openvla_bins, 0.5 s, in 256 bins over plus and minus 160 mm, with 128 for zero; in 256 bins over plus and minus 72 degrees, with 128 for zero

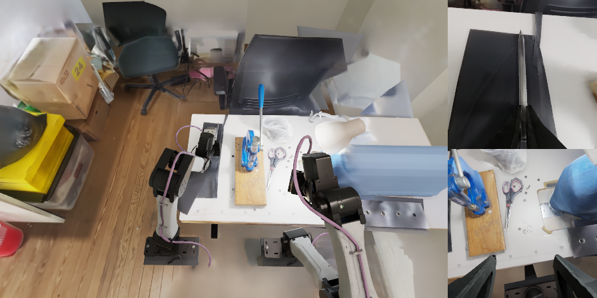R 253 97 723, 11 -8 99, 98 18 -10, 55. L -48 -31 1118, 23 -37 90, 97 5 -23, 4. Camera 984, -1 -48 -88

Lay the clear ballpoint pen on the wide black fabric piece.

73 42 147 140 119 105 158 128 133 137 129 128 128 0
